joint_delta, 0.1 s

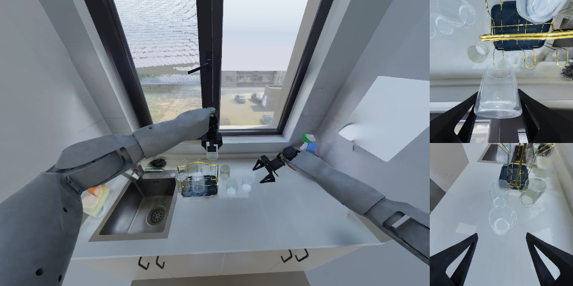R joints -49 -49 56 77 -25 -2 79, 618 -197 112, -14 75 -64, 98 19 0, 89. L joints 85 30 -85 -77 -16 -42 83, 715 73 238, 15 -1 -99, -2 100 -1, 68. Torso joints -310. Base. Camera 152 60 674, 82 0 -58, 0 -100 0

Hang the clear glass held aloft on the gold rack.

R499500501500500500499501 L500500499500497500497489 B500500500
